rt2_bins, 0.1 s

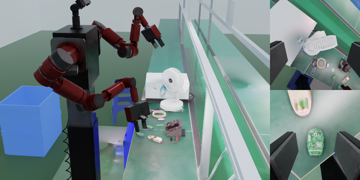R 382 -117 50, 21 -18 -96, -65 -76 0, 47. L 462 406 431, 56 3 -83, 49 -81 31, 78. Camera 516 -1774 893, -10 93 -34, 99 10 0

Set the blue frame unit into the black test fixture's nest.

0 128 128 128 128 128 128 106 128 128 128 128 128 128 1
